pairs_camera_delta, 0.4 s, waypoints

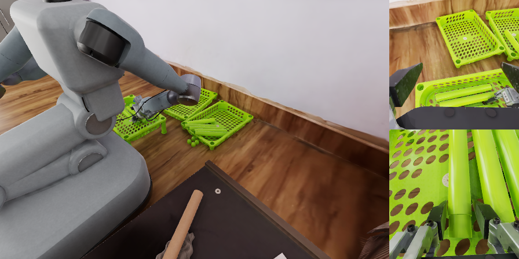R -401 -55 1269, -50 27 83, 71 -42 56, 37. L -448 -354 1147, 68 12 72, 56 55 -62, 101. Camera 866, 0 -75 -66

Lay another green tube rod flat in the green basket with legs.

R: position x=+11 y=-41 z=-43 rotation rx=-0.2 ry=+0.1 rz=+0.0 grip=-1
